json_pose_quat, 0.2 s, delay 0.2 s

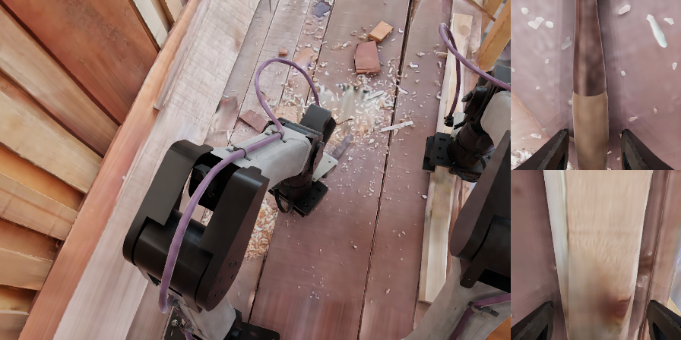R 410 -206 20, 3 0 -100, -3 -100 0, 63. L 281 72 18, -3 0 -100, -42 -91 1, 34. Camera 55 1 723, 36 22 -91, 27 -96 -13
{"right": {"position": [0.410, -0.206, 0.020], "rotation": [0.002, 1.000, -0.013, 0.013], "gripper": 0.063}, "left": {"position": [0.281, 0.072, 0.018], "rotation": [0.002, 0.977, -0.215, -0.017], "gripper": 0.034}}

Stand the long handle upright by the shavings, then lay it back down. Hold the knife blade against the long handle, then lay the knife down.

{"right": {"position": [0.413, -0.182, 0.111], "rotation": [0.001, 0.998, -0.012, 0.054]}, "left": {"position": [0.271, 0.070, 0.112], "rotation": [0.002, 0.977, -0.215, -0.003]}}
